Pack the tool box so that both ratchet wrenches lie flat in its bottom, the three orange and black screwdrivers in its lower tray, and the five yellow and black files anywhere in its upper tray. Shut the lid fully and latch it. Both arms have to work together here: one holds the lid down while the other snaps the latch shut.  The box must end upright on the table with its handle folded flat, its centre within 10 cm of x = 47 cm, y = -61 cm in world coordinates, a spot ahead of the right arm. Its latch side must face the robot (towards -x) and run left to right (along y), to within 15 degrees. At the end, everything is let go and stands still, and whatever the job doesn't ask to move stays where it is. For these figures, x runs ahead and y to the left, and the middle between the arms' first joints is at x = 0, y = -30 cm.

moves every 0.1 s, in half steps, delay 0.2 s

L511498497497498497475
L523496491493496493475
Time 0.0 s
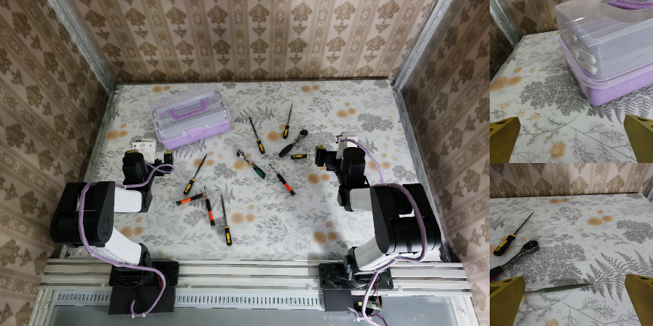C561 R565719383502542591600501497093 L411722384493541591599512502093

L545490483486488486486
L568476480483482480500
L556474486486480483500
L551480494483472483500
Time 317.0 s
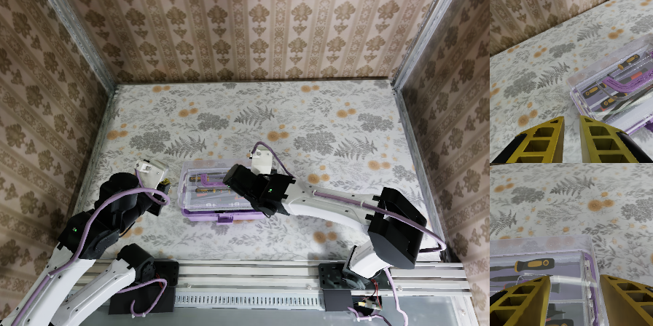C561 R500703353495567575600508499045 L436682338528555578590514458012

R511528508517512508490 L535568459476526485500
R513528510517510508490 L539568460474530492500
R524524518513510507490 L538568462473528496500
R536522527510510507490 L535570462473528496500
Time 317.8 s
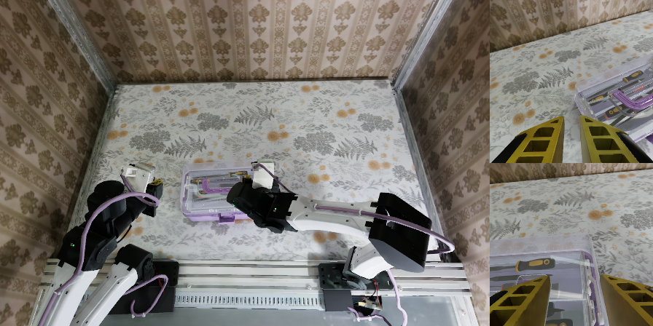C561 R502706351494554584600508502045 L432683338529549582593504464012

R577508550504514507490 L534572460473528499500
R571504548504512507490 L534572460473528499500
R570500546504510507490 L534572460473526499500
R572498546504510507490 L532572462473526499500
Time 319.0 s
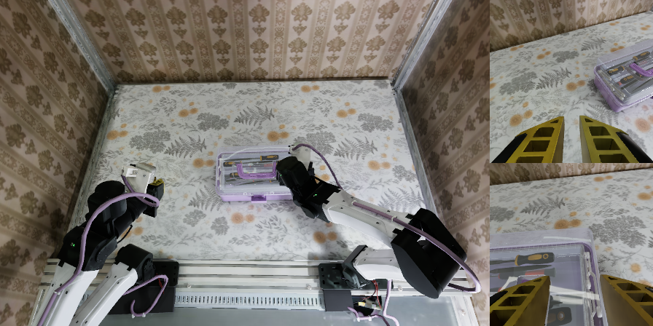C561 R527708364495557582600509500045 L434683338532548582593503462012

R557482536513512507490 L571588483476514507500
R557482536513512507490 L564586487479508510500
R557482536513512507490 L564580490485506510500
R558480535514512506490 L569578484485512510500
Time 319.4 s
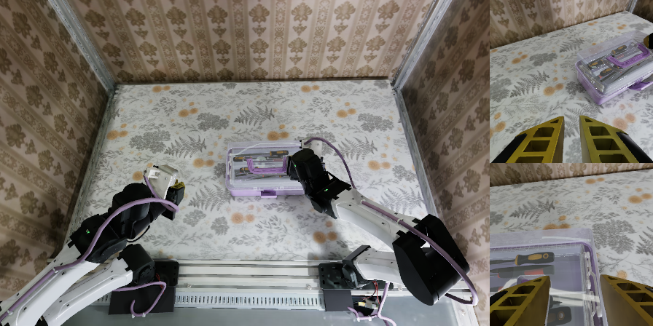C561 R534709368496557582600509499045 L447685337540548578589499455012

R562480536514514506490 L573584483485512513500
R565480536514514506490 L572582484487512513500
R561480535514514506490 L568578480487514513500
R565480536514514506490 L569580481486516514500
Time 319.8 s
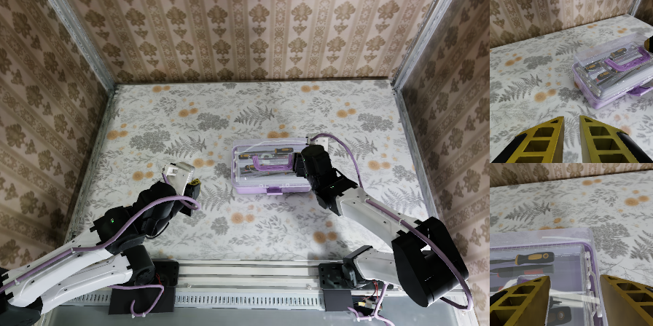C561 R539709370495557582600509500045 L458687340539547579590499456012

R565480536514514506490 L573578480487516513500
R561480535514512506490 L566572476487518513500
R562480536514514506490 L572564476489518511500
R562480539514512506490 L576556480492518509500
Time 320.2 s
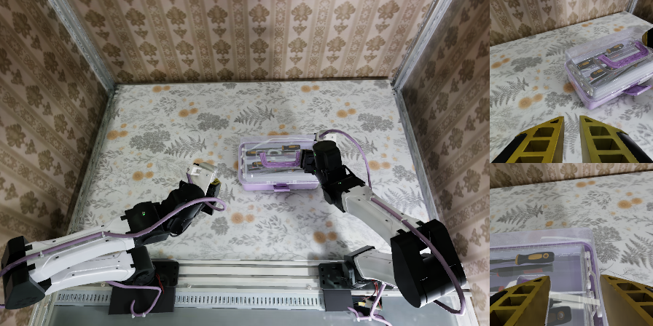C561 R545709373495558582600509499045 L470693342539548579590500456012

R558482538514512506490 L572552478492518509500
R561482541514514506490 L575552478493520510500
R562482542514514506490 L579550477492520511500
R561480541514514506490 L572550476492520511500
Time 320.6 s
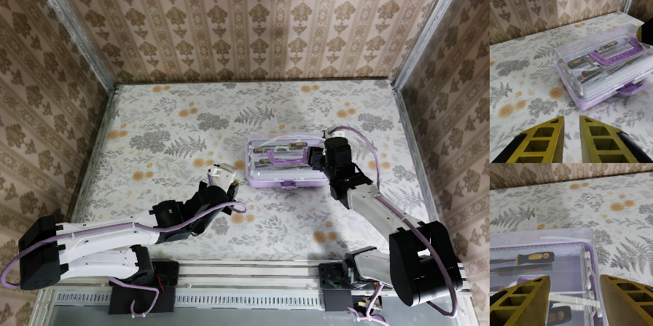C561 R551709375495558582600510499045 L482696344539547579589500455012

R565482542514514506490 L575554475490520513500
R568482542513514504490 L575558475492520514500
R564482541513514504490 L569560473490520516500
R567482541511514503490 L573562471490522516500
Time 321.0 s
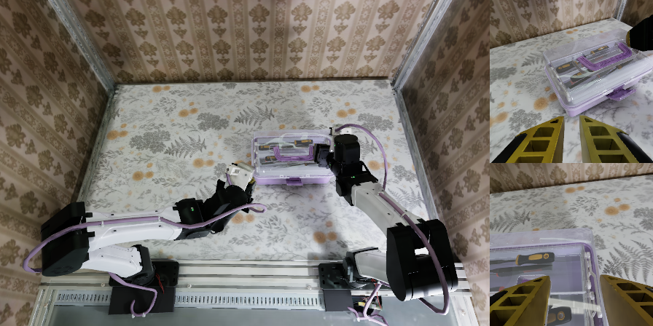C561 R556709378494556582599510500045 L494697346541544580589500454012

R570484541511514503490 L575564473490522516500
R567484538510514504490 L568562471490522516500
R571484539510516504490 L572566470492522517500
R571486539510514504490 L575568470493522518500
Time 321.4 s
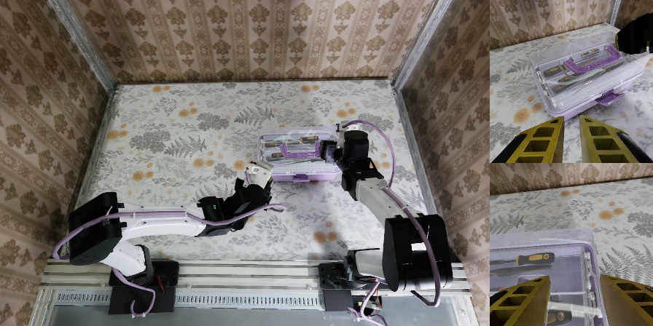C561 R561709381494556583599510500045 L506699348543541580589498453012

R568486536510514504490 L569566470492522520500
R571488536510514504490 L571570468492524520500
R574488536509514503490 L573570468493524521500
R570488535509516503490 L568570468492524523500
